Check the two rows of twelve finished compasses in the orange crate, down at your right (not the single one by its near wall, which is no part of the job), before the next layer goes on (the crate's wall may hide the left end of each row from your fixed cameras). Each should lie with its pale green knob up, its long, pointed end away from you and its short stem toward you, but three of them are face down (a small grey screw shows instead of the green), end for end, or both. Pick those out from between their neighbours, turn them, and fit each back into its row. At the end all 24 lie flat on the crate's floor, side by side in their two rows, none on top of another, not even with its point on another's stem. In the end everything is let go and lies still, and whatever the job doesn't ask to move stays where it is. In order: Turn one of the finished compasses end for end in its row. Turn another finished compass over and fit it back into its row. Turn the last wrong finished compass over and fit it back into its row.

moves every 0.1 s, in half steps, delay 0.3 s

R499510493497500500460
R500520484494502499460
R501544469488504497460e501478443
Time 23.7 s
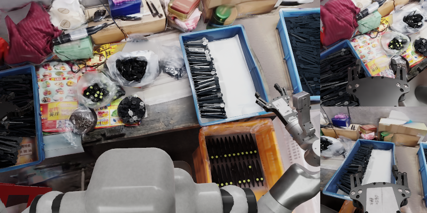C572 R596725337461526589591498541070e580744220 L385726328530558576593500464070e387729214

R501562456483504495470e500468426
R501590435474504493482
R501602425471506493492
R501610418468508492500
R501612415467508493500e473450419
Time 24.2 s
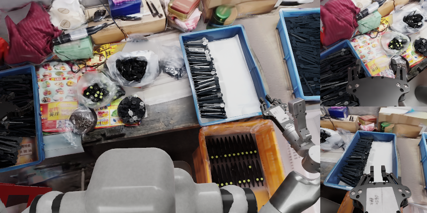C572 R597737329465537586592499538012e579740210 L385726328530558576593500464070e387729214

R501614415467508493500e477446424
R498620412465508492500
R497618413465508492500
R495616417467508493500
R496618421464508493500
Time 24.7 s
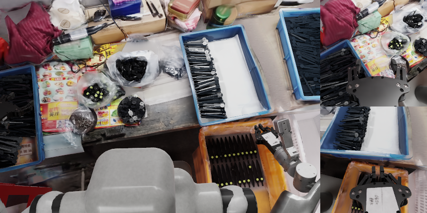C572 R598765308475562575595501531011e572731194 L385726328530558576593500464070e387729214

R497620423461508493500
R497620426461508493500
R495620427461510493500
R493618431463508492500
R493616437463508492500
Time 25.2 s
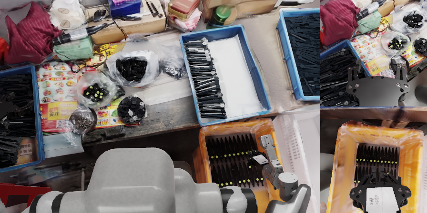C572 R599794289487584552598502522011e568726187 L385726328530558576593500464070e387729214

R493596449469506494500
R494578461476504496500
R499552473482504497500
R497534484489502499500
R499516496
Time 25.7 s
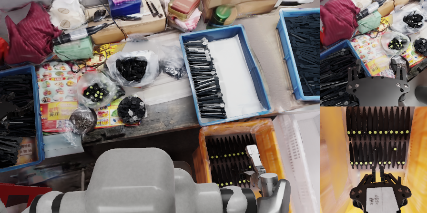C572 R598821273496597525599500514011e569728189 L385726328530558576593500464070e387729214

R499506498
hold
hold
R510504502499490498500
R517508502499480498500
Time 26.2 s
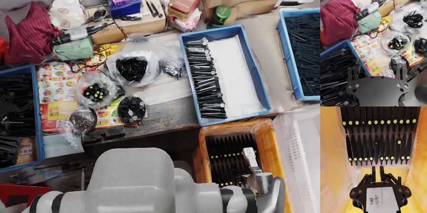C572 R598825271497598521599501513011e572729192 L385726328530558576593500464070e387729214

R532516502497456497500
R546524499495436497500
R559530504493418495500
R564534510493408495500
R559536519494406492500
R551536526494408492500
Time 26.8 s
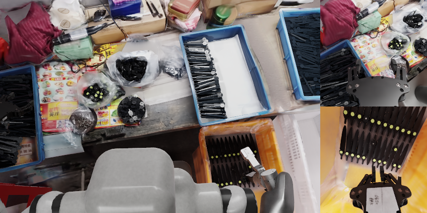C572 R606829273490598517583499556011e587725199 L385726328530558576593500464070e387729214

R535534531497406493500
R532532536498406491500
R520534538499406493500
R515532542499406493500
R508532542502408493500
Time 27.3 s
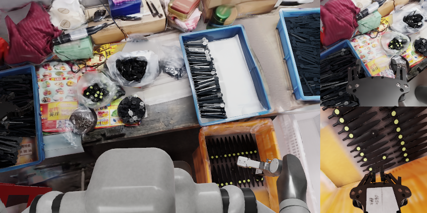C572 R616839279488599503510498599011e605721219 L385726328530558576593500464070e387729214

R504532543503408495500
R500532536503408495500
R499532534506408495500
R499532524505408496500
R501532517505408496500
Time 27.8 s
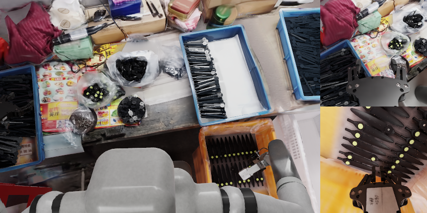C572 R618847288495600497430498571011e608724236 L385726328530558576593500464070e387729214

R503528510505418496500
R504524502503428497500
R504518499502450499500
R506510498502470499500
R503504500502486499500
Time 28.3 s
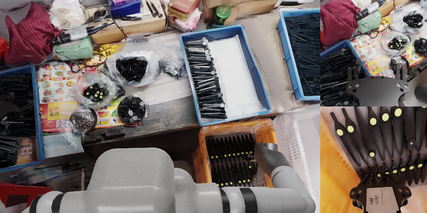C572 R618855292498600500400498500011e607725246 L385726328530558576593500464070e387729214

hold
hold
hold
R503504500
R504508499
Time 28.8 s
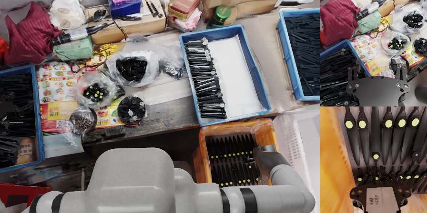C572 R619857292499600501401499487011e607726249 L385726328530558576593500464070e387729214

R500518497497500500500
R499524498
R496524501
R497520500
R497514500
R497510500
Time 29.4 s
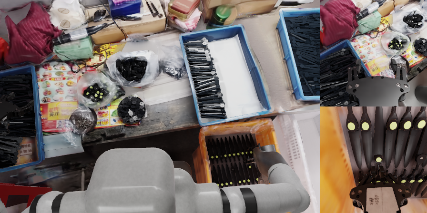C572 R620860291500600500401500487011e605728250 L385726328530558576593500464070e387729214

R497506500499500498489
R494504499500500500489
R496502501500500500494
R494502499500500500494
R494502499500500500494
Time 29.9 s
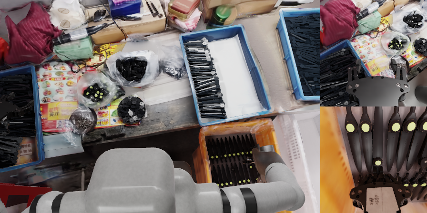C572 R620862291500600500401500487006e603730252 L385726328530558576593500464070e387729214

R496502498
R497502497
R497502497
hold
hold
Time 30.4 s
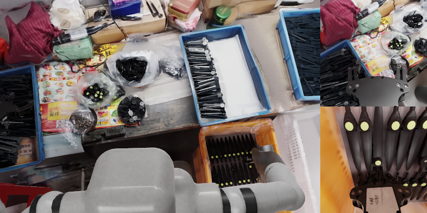C572 R620862292501600500401500487006e603730251 L385726328530558576593500464070e387729214

R499496498
R499490498
R500478500498504501494
R508466504500508500494
R510464502502526499494
R507466497502542499494
R504472489502566499494
R505478483500586497494
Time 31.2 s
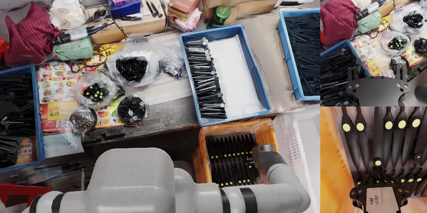C572 R619858291500600499400500497006e605727247 L385726328530558576593500464070e387729214

R504486473500594500494
R501492466501596502494
R506496457500598500494
R505496452500600500494
R507498448500600500494
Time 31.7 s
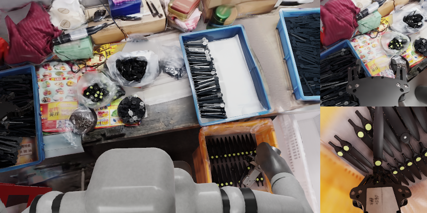C572 R619853286500600500426500567006e605727236 L385726328530558576593500464070e387729214

R507498445499600498494
R509500447500600497494
R508498450502598499494
R508500453500598500494
R510502458502600499494
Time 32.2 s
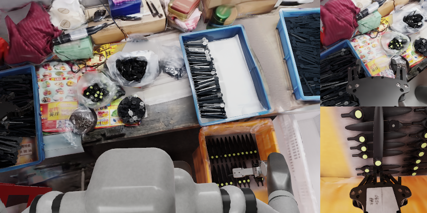C572 R621853273501600499509501600006e598731222 L385726328530558576593500464070e387729214

R508504468503600500494
R507506471503600500494
R507508484502590499494
R505508496502578499494
R505504506503554500494
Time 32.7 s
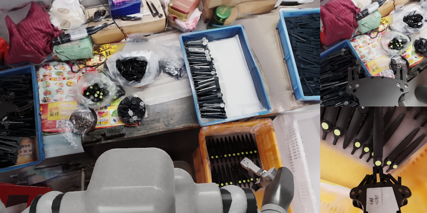C572 R623854261500600499584501554006e587737213 L385726328530558576593500464070e387729214

R505502509503534500494
R506500508502516499494
R505500509
R503498507
R503498507
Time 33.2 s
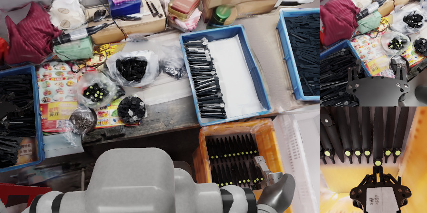C572 R623855260500600499599501514006e579742214 L385726328530558576593500464070e387729214

R503498507
R505498506
R504498505
R503498503
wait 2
R501504502
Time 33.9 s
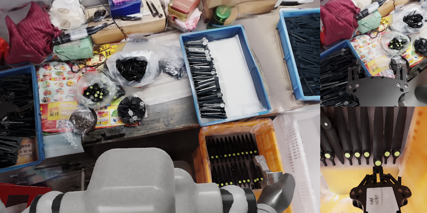C572 R623855260500600499599500513006e579743215 L385726328530558576593500464070e387729214

R501510502
R498520501
R497526503501500502494
R497526503
R497524500
R497518500
R497510500
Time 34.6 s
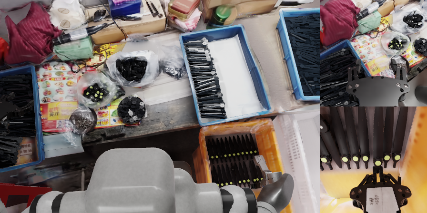C572 R624860261500600500599500513006e579744218 L385726328530558576593500464070e387729214

R499506498500500500514
R500504500500500500505
hold
hold
hold
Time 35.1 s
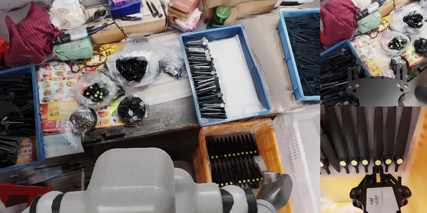C572 R623862261500600500599500512014e579745220 L385726328530558576593500464070e387729214

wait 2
R499494498
R499488498
R499478496500496500500
R499470496500494500500
R500468497500474500504
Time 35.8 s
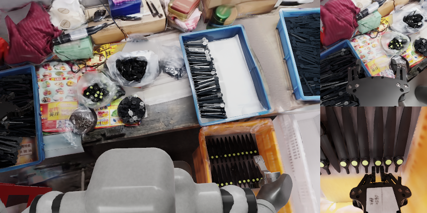C572 R623861261500600500599500513011e579744219 L385726328530558576593500464070e387729214

R503468500500456500500
R498478504499430498500
R496486511499412498500
R492490519497404500500
R494492525499400498500
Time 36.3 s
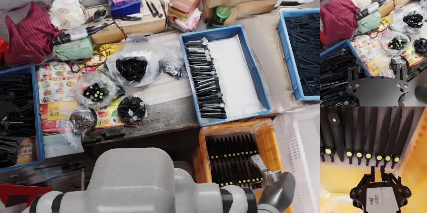C572 R623854263500600502590500543014e584739215 L385726328530558576593500464070e387729214

R492496535499400498500
R492498537499400498500
R489498547500400500500
R486498550499400498500
R479500550500400497500
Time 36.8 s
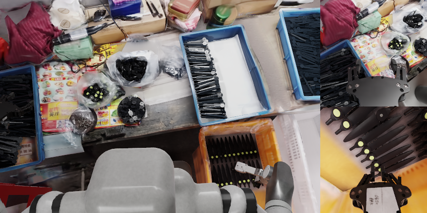C572 R621853271499600501521499598014e596732219 L385726328530558576593500464070e387729214

R474498551502400499500
R464500544500400500500
R457500542500400500500
R442504533500400500500
R433506528500400500500
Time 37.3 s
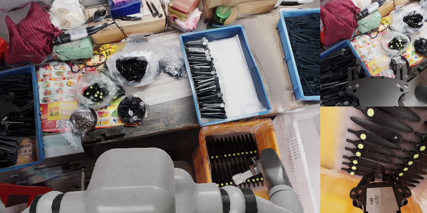C572 R615853283500600501435499576014e604728230 L385726328530558576593500464070e387729214

R431508517500412500500
R438508512500424500500
R454506503500446500500
R468502502500466503500
R486500501500484500500
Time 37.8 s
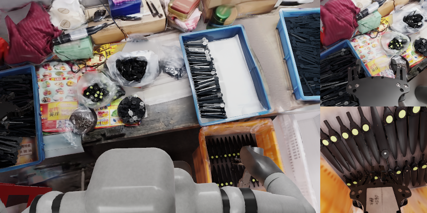C572 R601855288500600501400500502014e607726239 L385726328530558576593500464070e387729214

R495500504
hold
hold
hold
R497504500
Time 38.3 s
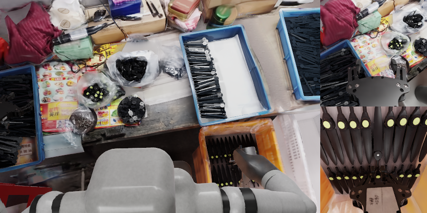C572 R597855289500600500401500488014e607726242 L385726328530558576593500464070e387729214

R497508500
R497516500
R497524500498500501500
R497524500
R498520501
R498514501
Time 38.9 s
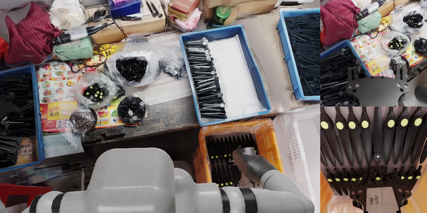C572 R597858288500600500401500487014e606727243 L385726328530558576593500464070e387729214

R498510501
R498504501500500500485
R498502501500500500485
R500502500500500500493
R500502500500500500494
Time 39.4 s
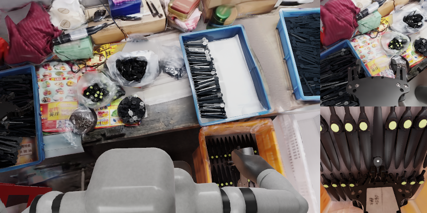C572 R597861288500600499401500487007e604730244 L385726328530558576593500464070e387729214

R500500500500500500494
R500500500500500500494
R500496500 L514502504499502498460
R500492500 L526502507497502497460
R502480499 L557504516493504495469
R507472499500504500494 L580504523492506493488e483488517
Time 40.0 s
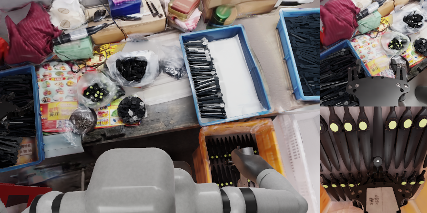C572 R596861289500600500401500487006e604730244 L385727328530558576593499464059e387729215

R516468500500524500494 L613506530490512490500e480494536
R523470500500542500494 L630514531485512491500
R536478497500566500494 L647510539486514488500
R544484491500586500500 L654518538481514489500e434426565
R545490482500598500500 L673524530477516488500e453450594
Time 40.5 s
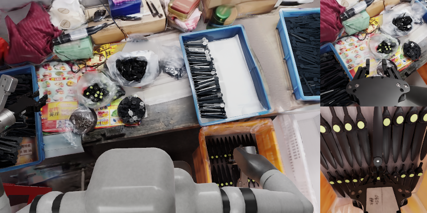C572 R598855289499600500400499504000e605728240 L407728334539560570590488459029e383726222

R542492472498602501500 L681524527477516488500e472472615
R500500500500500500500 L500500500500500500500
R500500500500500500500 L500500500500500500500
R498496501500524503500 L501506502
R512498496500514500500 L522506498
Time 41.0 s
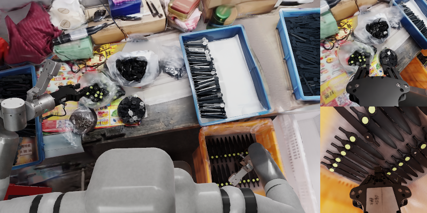C572 R606853286500600500418500558000e604729232 L434730340551562560585476453029e375718234

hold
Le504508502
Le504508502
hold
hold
